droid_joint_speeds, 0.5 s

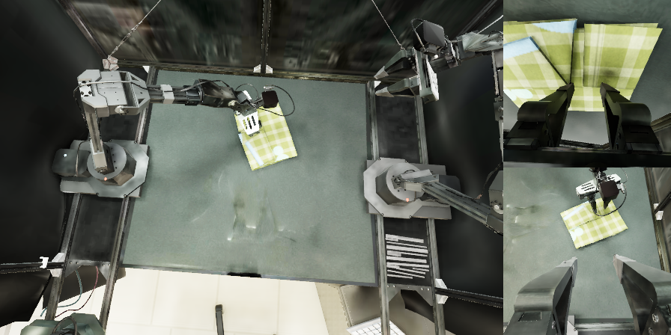R joints -75 -35 14 45 93 -66, 154 -277 392, 0 74 -68, 100 0 0, 35. L joints 23 23 11 -6 33 9, 200 8 46, 10 -42 -90, 94 33 -5, 32. Camera -240 0 968, 28 1 -96, 7 -100 1

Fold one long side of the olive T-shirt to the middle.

[0.00, 0.00, 0.00, 0.00, 0.00, 0.00, 0.29, 0.00, 0.00, 0.01, 0.00, -0.01, 0.01, 1.00]
